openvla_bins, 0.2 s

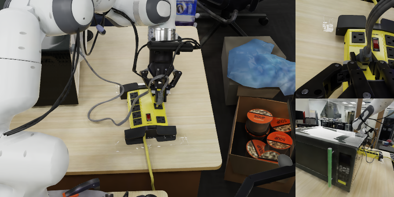R 40 -2 1372, -2 100 8, -98 0 -22, 24. Camera 1087, 0 -68 -74

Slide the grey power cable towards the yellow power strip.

128 128 128 128 128 128 1
